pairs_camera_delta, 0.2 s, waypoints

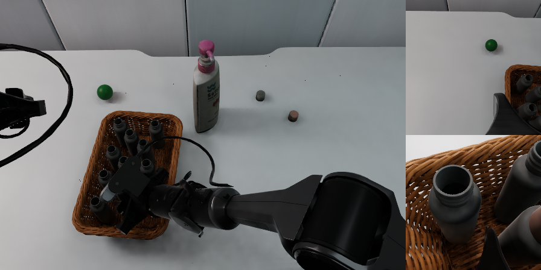R -162 128 688, -66 5 75, 50 -73 48, 41. L -289 -47 503, -3 -19 98, 100 -5 2, 33. Camera 696, -1 -55 -84

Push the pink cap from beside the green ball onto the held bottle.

R: position x=+3 y=-14 z=-24 rotation rx=-0.3 ry=+0.8 rz=-0.4 grip=-1 | L: position x=+0 y=+0 z=+0 rotation rx=+0.1 ry=+0.0 rz=+0.0 grip=+1
